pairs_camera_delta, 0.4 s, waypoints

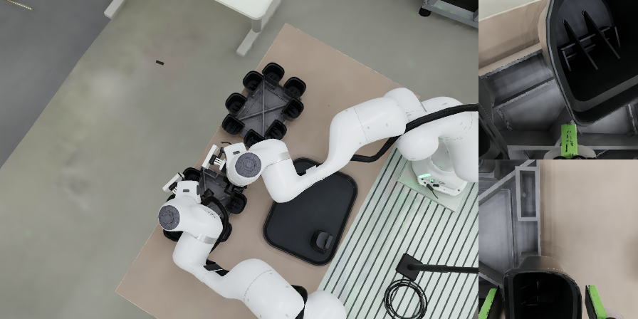R -16 64 1473, -11 15 98, 47 -86 19, 76. L -117 147 1493, 22 -4 98, 66 -73 -18, 0. Camera 1528, 0 -23 -97

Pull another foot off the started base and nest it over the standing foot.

R: position x=+0 y=+0 z=+0 grip=-41 | L: position x=+1 y=+5 z=+11 rotation rx=+0.0 ry=+0.0 rz=+0.1 grip=-1
